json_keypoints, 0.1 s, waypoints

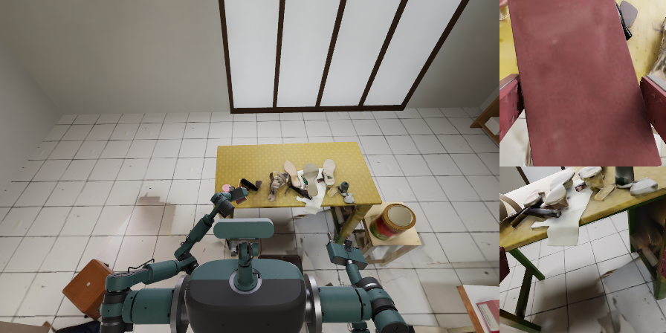R 313 -425 122, 93 -1 -37, -13 -94 -30, 86. L 558 51 107, 52 -30 -80, 12 -90 42, 60. Camera -114 -27 1198, 63 1 -78, 0 -100 -2
{"right": {"points": [201.5, -423.3, 166.9, 320.0, -375.0, 138.4, 305.8, -475.0, 106.6]}, "left": {"points": [495.8, 87.4, 202.8, 562.6, 14.8, 123.6, 553.0, 87.1, 89.9]}}

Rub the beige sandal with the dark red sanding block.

{"right": {"points": [201.5, -423.3, 166.9, 320.0, -375.0, 138.4, 305.8, -475.1, 106.6]}, "left": {"points": [510.1, 132.9, 221.7, 561.9, 52.4, 146.6, 565.2, 85.5, 124.1]}}
